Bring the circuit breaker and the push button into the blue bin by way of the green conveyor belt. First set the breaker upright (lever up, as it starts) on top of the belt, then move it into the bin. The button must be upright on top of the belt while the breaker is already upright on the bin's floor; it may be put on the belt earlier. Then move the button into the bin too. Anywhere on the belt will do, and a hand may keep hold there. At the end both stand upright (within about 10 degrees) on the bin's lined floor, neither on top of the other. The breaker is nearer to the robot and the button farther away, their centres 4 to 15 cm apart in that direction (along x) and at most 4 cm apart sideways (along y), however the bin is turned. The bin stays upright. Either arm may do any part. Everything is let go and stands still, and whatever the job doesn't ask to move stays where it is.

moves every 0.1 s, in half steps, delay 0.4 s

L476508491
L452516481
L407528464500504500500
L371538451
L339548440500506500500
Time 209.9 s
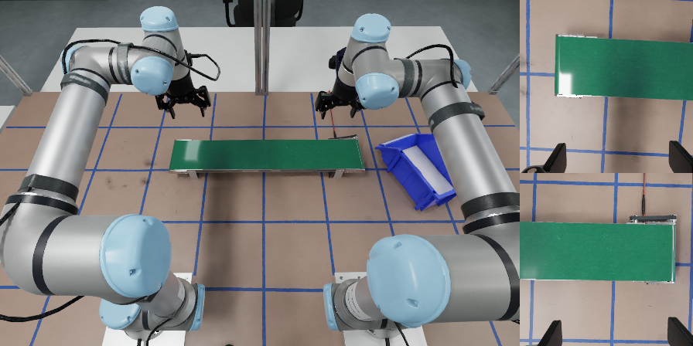C558 R559668403501599512600499504087 L444668402501600501600499507087

L316556430500506500500
L302560425500506500500
L294564421500506500500
L290564419500506500500
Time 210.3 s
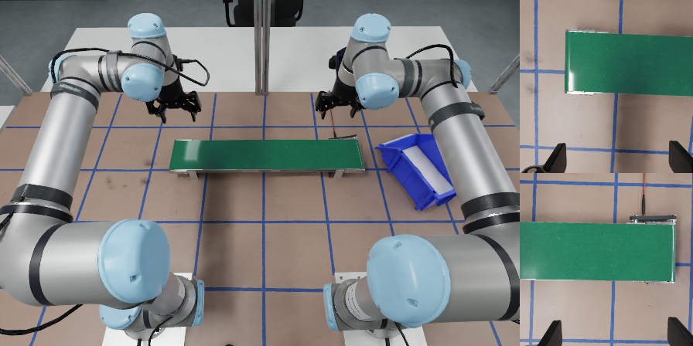C558 R559668403501599512600499504087 L435671399501600500600499506087

L290566417500506500500
L290566417500508500495
L290566417500508502495
L288564417500508502492
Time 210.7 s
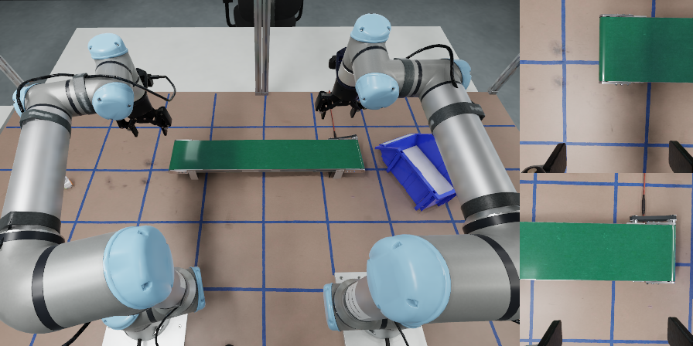C558 R559668403501599512600499504087 L412678391501600500600499504087

L288564417500506502490
L288564415500506500493
L288564415500506500494
L288566415500506500493
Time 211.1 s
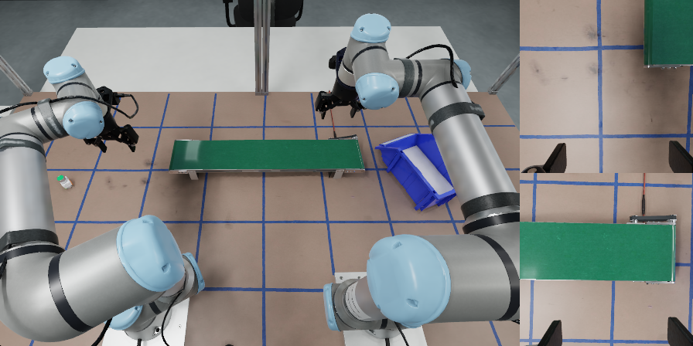C558 R559668403501599512600499504087 L386686381501600500600499501085

L288568415500508500500
L288568417500508500493
L286568417500508500494
L286568417500506500493
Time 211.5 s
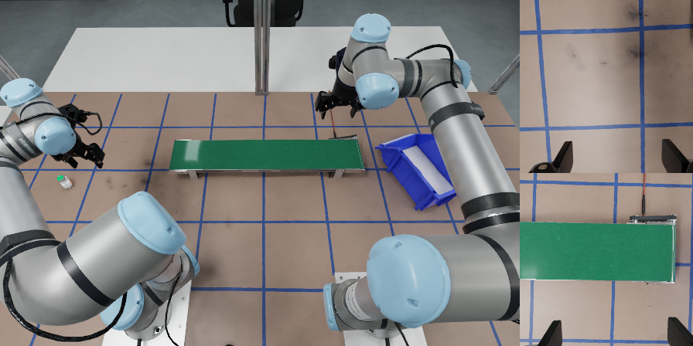C558 R559668403501599512600499504087 L360693371501600500600499498077

L286566417500506500494
L286566417502506502493
L286566417500506502494
L290576419500506502500
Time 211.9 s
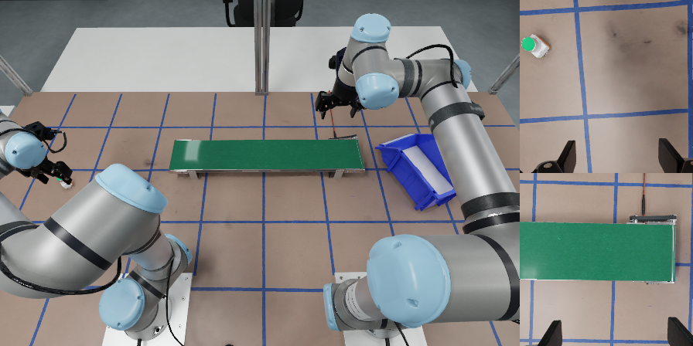C558 R559668403501599512600499504087 L335702362501600500600499495072

L292586419500508502500
L314604428500506500500
L336620436
L381620453
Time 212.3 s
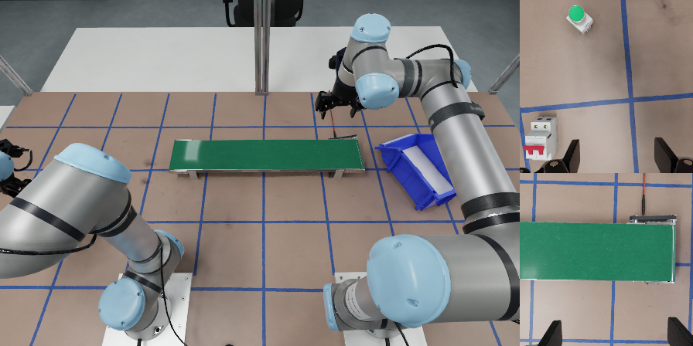C558 R559668403501599512600499504087 L310710352501600500600499492066

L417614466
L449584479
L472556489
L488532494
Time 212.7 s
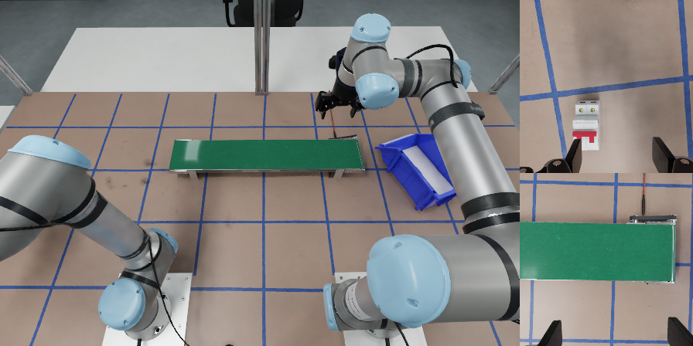C558 R559668403501599512600499504087 L287722344500600500599499490064

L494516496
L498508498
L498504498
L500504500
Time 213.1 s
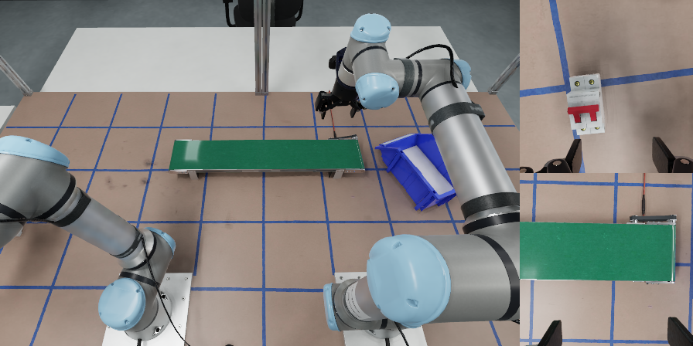C558 R559668403501599512600499504087 L279732341500600500599500489064

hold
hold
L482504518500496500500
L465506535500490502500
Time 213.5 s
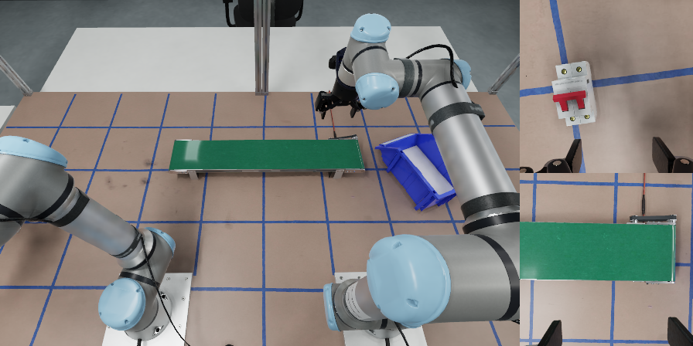C558 R559668403501599512600499504087 L279734340500600500599500489064

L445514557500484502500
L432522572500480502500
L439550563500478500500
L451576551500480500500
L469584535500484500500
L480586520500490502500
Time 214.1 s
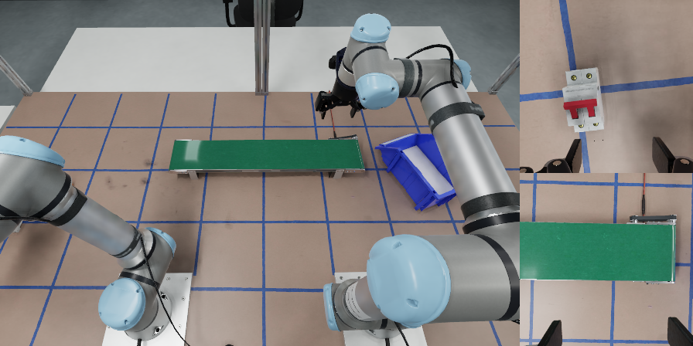C558 R559668403501599512600499504087 L275735344500600500600500493064

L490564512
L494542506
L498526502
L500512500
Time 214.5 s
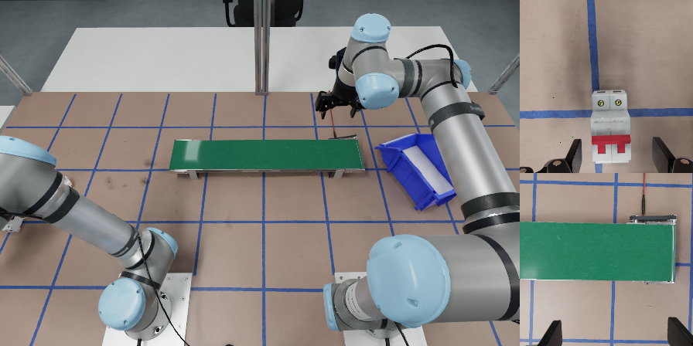C558 R559668403501599512600499504087 L269742350500600500600500501064

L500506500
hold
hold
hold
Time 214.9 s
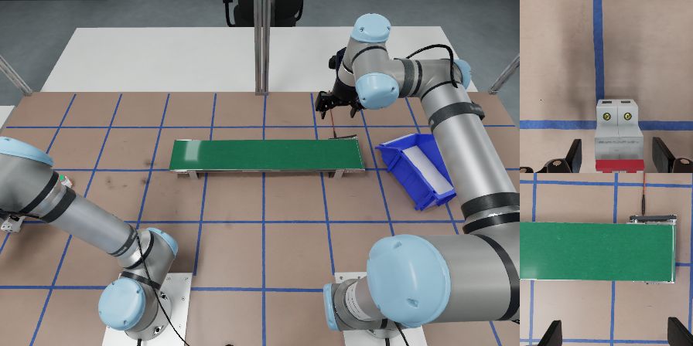C558 R559668403501599512600499504087 L268748351499600500600501503064

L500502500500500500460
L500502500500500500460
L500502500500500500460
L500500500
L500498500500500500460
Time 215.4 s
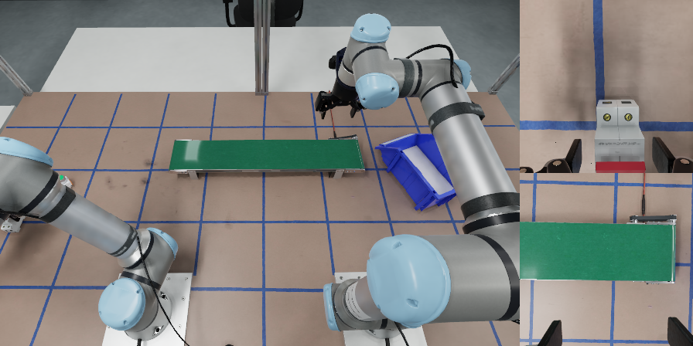C558 R559668403501599512600499504087 L268749351499600500600501503064

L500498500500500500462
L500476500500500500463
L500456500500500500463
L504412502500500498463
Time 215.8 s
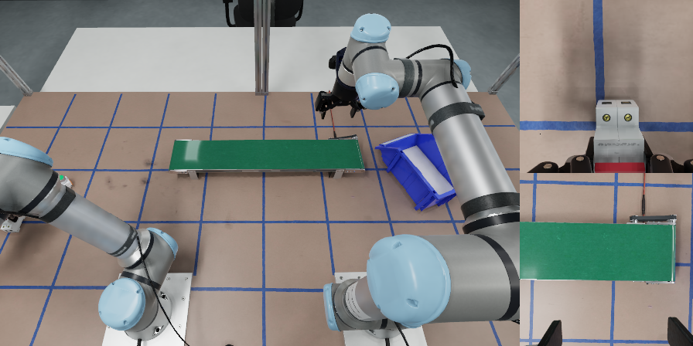C558 R559668403501599512600499504087 L268749351499600500600501503037

L504370504
L530336511
L556316521
L603332536
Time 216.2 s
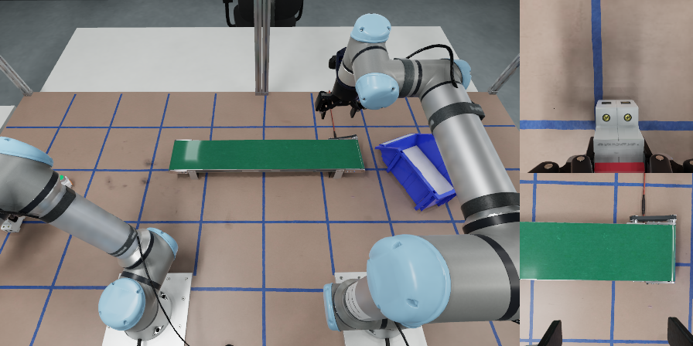C558 R559668403501599512600499504087 L269748351500600500600500503037

L641356549
L675398560
L702436567
L714464571
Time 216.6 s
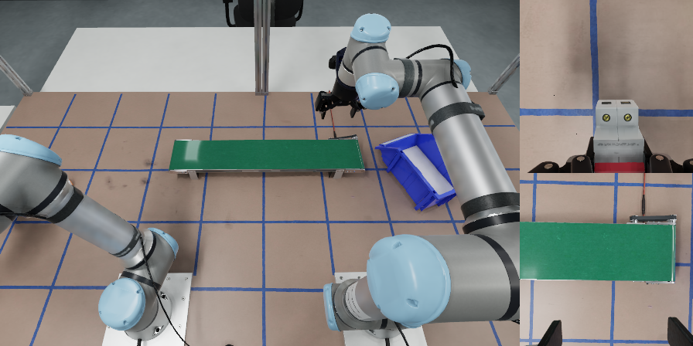C558 R559668403501599512600499504087 L272731352500600500600500503037

L722480573
L724490573
L724494573
L724496573
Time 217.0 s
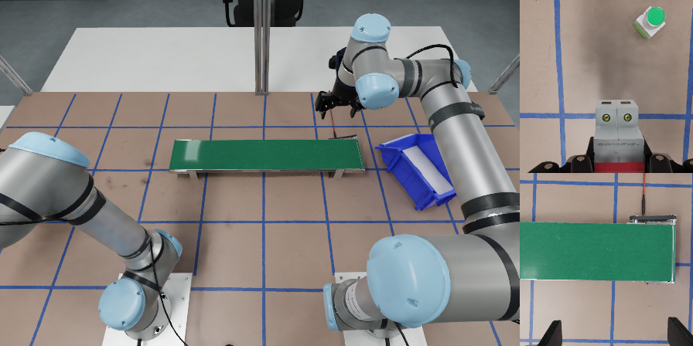C558 R559668403501599512600499504087 L291717359500600500600500503037

L724496571
L724496571
L724496571
L726496573
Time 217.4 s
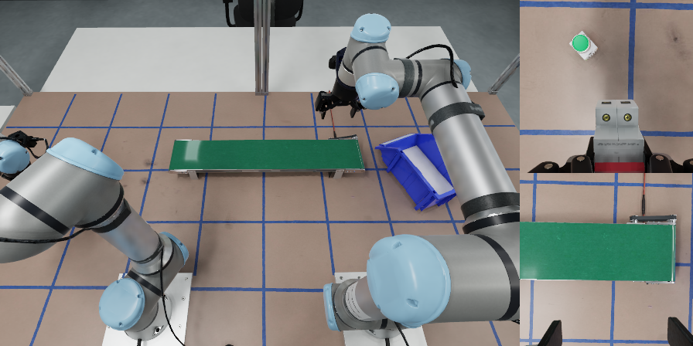C558 R559668403501599512600499504087 L318716368500600500600500503037

L726496573
L726496573502502500490
L726498573
L726498573
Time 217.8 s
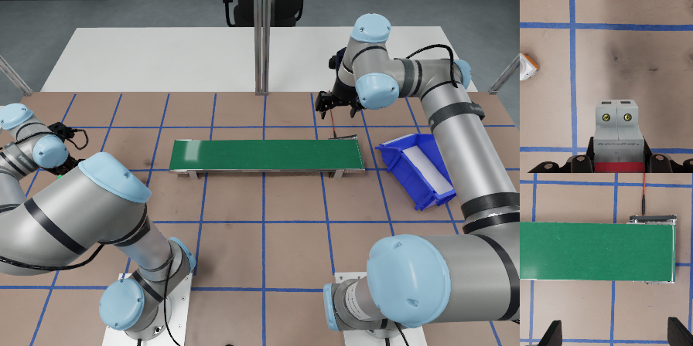C558 R559668403501599512600499504087 L344716377500600500600500503037

L726498573
L726496573
L724496575
L724496575
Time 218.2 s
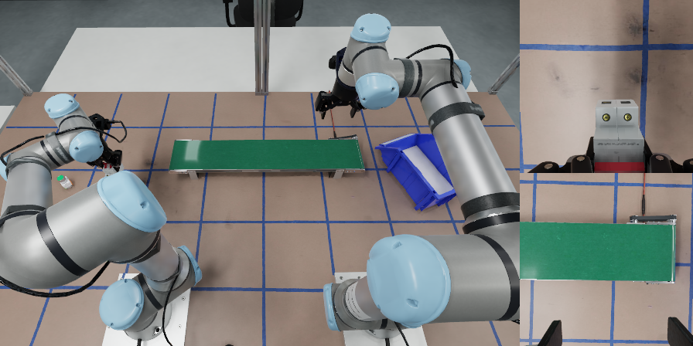C558 R559668403501599512600499504087 L371716386500600500600500502037

L724496575
L726496575
L726496575
L726496573
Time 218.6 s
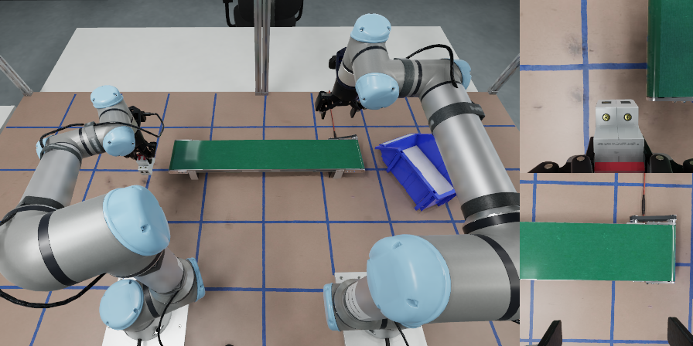C558 R559668403501599512600499504087 L398716395500600500600500502037

L726498573
L726504573
L726508573
L714524569
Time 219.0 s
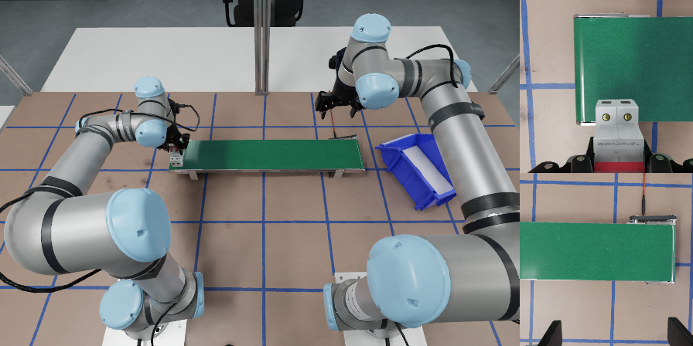C558 R559668403501599512600499504087 L425716404500600500600500502037

L702536565
L659552552
L621562539
L577550526
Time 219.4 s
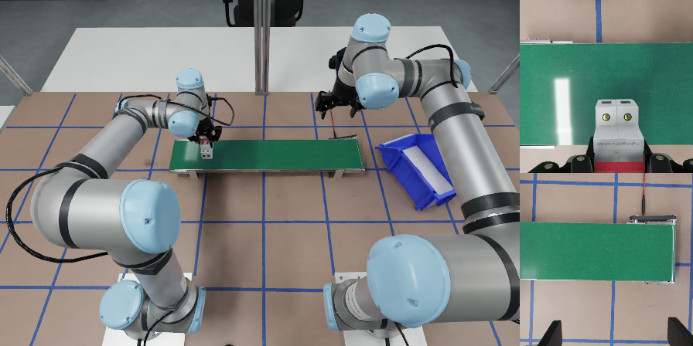C558 R559668403501599512600499504087 L452716413500600500600500502037

L544534515
L522518509
L510508506
L506502504
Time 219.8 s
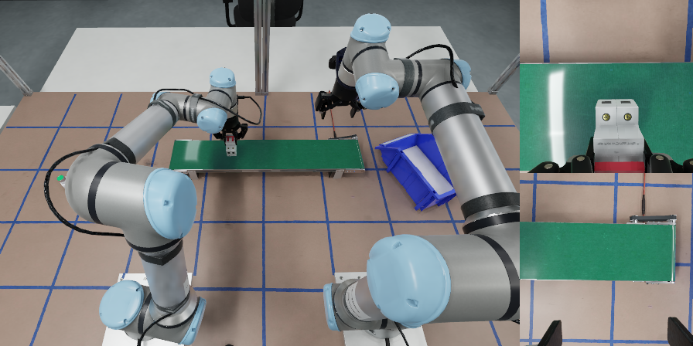C558 R559668403501599512600499504087 L472722420500600500600500502037

L502498502
L502498502
L502496502
L500496502
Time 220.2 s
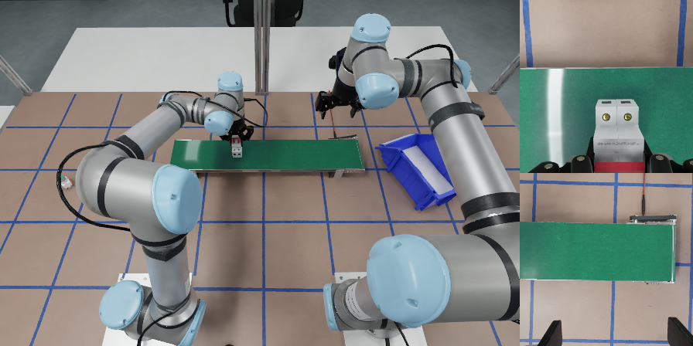C558 R559668403501599512600499504087 L476726421500600500600500502037

L500496502
L500496502
L500496502
L500496502
L500496502
L500496502
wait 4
L500514500
L500526500
L500532500
L500538498
L500532498
L500524498
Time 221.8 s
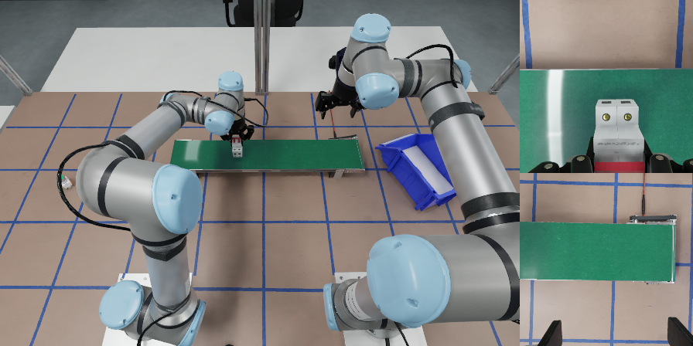C558 R559668403501599512600499504087 L477726422500600501600500502037

L500516498
L500512498
L500508498
L500504498
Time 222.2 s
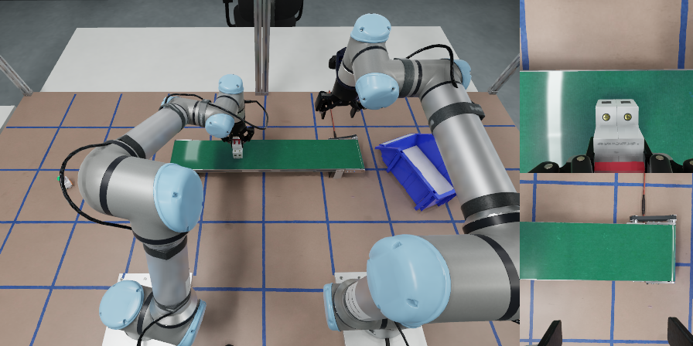C558 R559668403501599512600499504087 L477729422500600501600500502037

hold
hold
hold
hold
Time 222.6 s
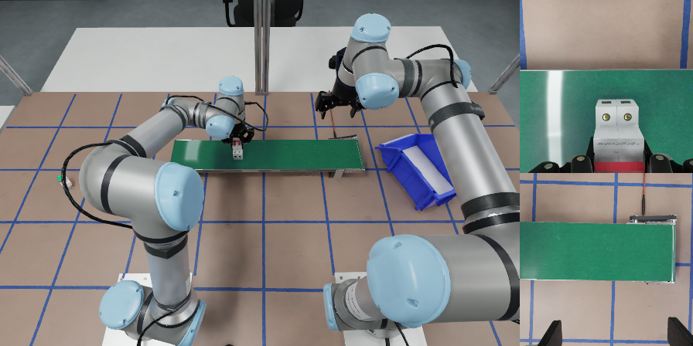C558 R559668403501599512600499504087 L477730421500600501600500502037

L500498500500502500519
L500496500500502500519
L500496500500502500519
L500496500500502500519
L500474502500500500517
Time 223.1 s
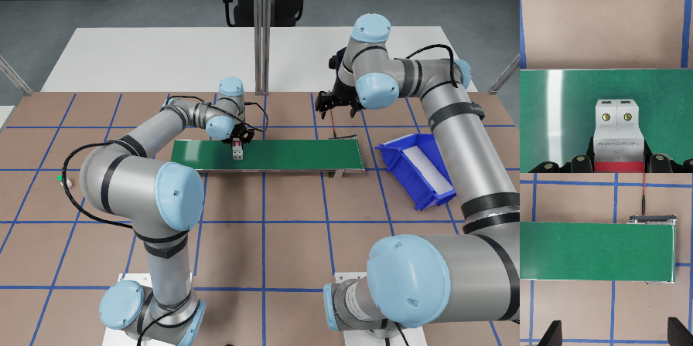C558 R559668403501599512600499504087 L477731421500600500600500502037

L500454502
L496410502
L490376500
L446364493500496500500
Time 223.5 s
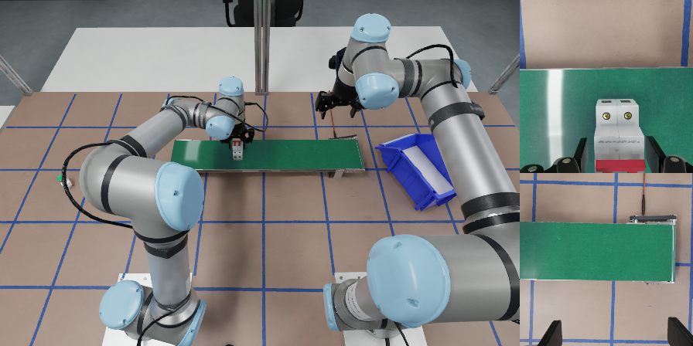C558 R559668403501599512600499504087 L477731421500600500600500501055

L400364486500492500500
L349400480500490500500
L313436472500488500500
L291470467500486500500
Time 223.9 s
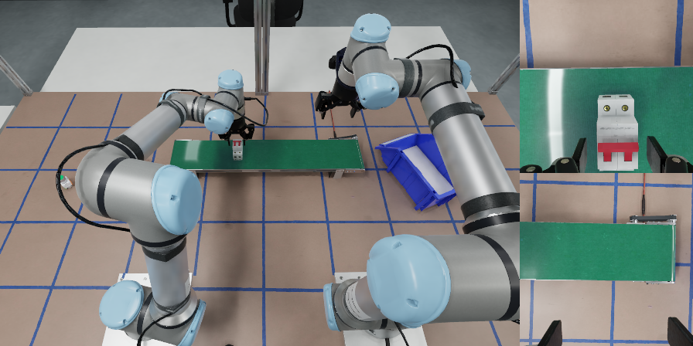C558 R559668403501599512600499504087 L476722421500600500600500501055

L279494463500484500500
L273504463500484500500
L271510463502484500500
R478510505 L271512463502484500500
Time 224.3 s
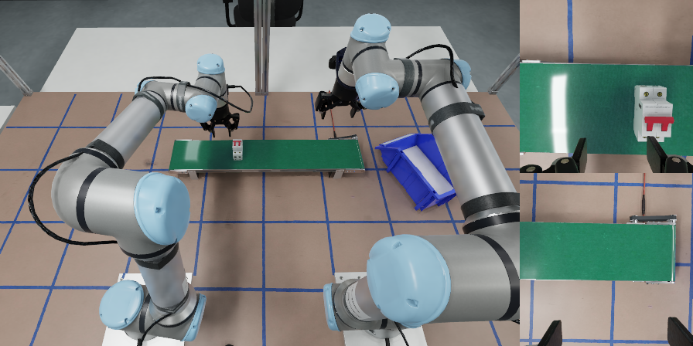C558 R559668403501599512600499504087 L461709419500600500600500505055

R456518509 L269512463502484500500
R418534518496500500495 L269512463500484500500
R389548525496500500495 L269512463500484500500
R363558531494502500493 L269514461500484498500
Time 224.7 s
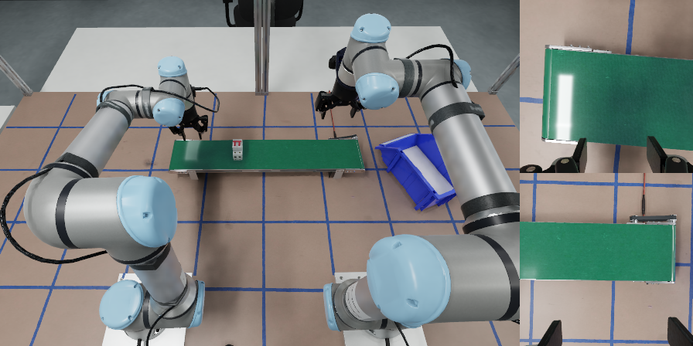C558 R559668403501599511600499504087 L434709415500600499599500511055

R347564536494502500490 L269514461500484500500
R337568538494502500493 L267514461500484500500
R333570538494502500500 L267514461500484500500
R329572538494500500494 L267514463500482500500
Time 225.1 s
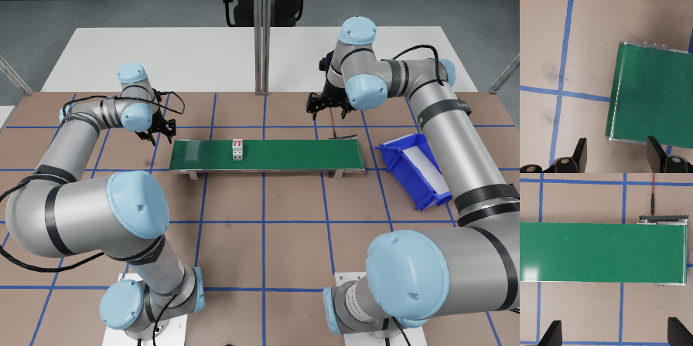C558 R551672405500599510600499504086 L406711411500600500598500518055

R329572536494500500500 L267516463500482500500
R327572536492500500500 L265512465502482500500
R327572536492502500500 L265512463502484500500
R329574538492502500494 L265514463502484500500
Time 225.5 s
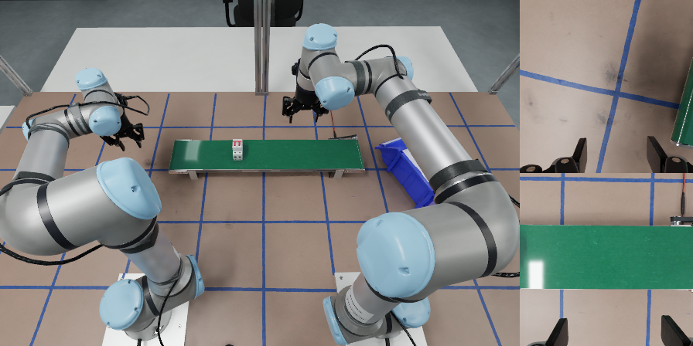C558 R532680409500600508600499503078 L378713406500600499597500525055

R329576536492502500500 L265516463500484500500
R333584534492502500493 L269530463500484500500
R335590534494502500493 L271544463500484500500
R353604529494500500493 L299574467500486500500
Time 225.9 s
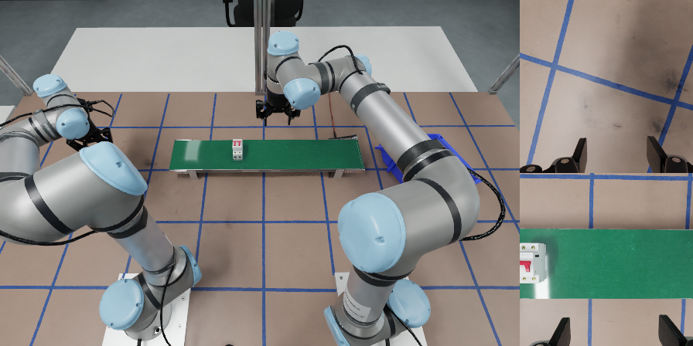C558 R512689414500600505600499503075 L351715402500600499595500532055

R369614527 L323598472500488500500
R400612520496500500495 L371606479500492500500
R430604514 L412606486
R456576507 L448580491
